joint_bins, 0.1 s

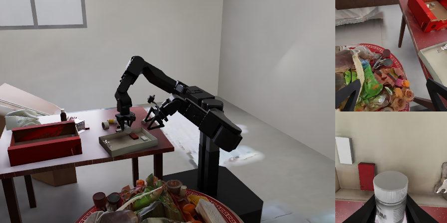R joints -122 14 133 -86 -95 47 47, 545 -62 98, 0 2 -100, 96 27 0, 40. L joints 94 -72 -66 132 85 50 -69, 511 291 256, 78 -14 -61, -17 -98 0, 99. Torso joints 204. Base. Camera 902 1557 803, -34 -88 -34, -93 36 0

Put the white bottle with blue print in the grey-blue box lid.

132 128 116 122 123 115 137 0 128 128 128 128 128 128 128 253 128 128 128 128
